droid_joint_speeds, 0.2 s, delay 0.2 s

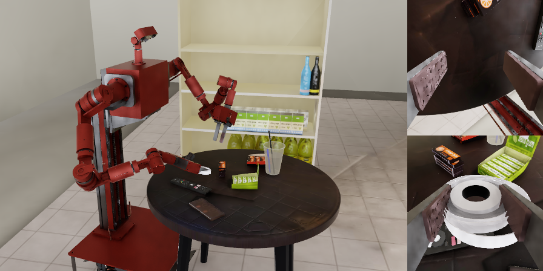R joints 123 -50 -127 -102 79 49 -34, 378 -152 115, 41 77 -49, 89 -45 3, 46. L joints -124 -86 126 -112 -55 117 -48, 352 176 140, -14 -41 -90, -28 -86 44, 57. Camera 946 -1676 871, -32 88 -34, 94 34 0

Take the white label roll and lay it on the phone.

[-0.39, 0.04, 0.24, 0.83, 1.32, -0.18, -1.68, 1.00, 0.00, 0.01, 0.01, 0.00, -0.01, -0.01, -0.01, 0.40]
